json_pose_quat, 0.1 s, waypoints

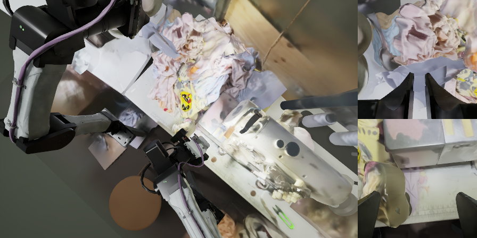R 193 -44 151, 86 -9 -50, -11 -99 -1, 81. L 341 288 405, 89 -4 -46, -6 -100 -4, 12. Camera 150 7 806, 11 8 -99, 65 -76 1
{"right": {"position": [0.193, -0.044, 0.151], "rotation": [0.020, 0.865, -0.050, 0.499], "gripper": 0.081}, "left": {"position": [0.341, 0.288, 0.405], "rotation": [0.001, -0.853, 0.038, -0.520], "gripper": 0.012}}

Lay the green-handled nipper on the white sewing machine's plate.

{"right": {"position": [0.184, -0.109, 0.151], "rotation": [0.074, 0.879, -0.129, 0.454], "gripper": 0.082}, "left": {"position": [0.408, 0.270, 0.439], "rotation": [-0.011, -0.830, 0.030, -0.557], "gripper": 0.000}}
